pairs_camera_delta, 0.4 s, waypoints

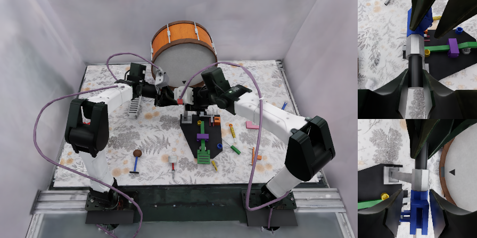R 47 -73 827, -67 3 74, -3 -100 2, 39. L -14 -80 861, 97 15 18, -4 87 -50, 20. Camera 853, -2 -51 -86

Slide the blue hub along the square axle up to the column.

R: position x=+11 y=-3 z=+4 rotation rx=+0.0 ry=+1.7 rz=+1.0 grip=-1 | L: position x=+0 y=+0 z=+0 rotation rx=+0.0 ry=+0.1 rz=+0.0 grip=-10
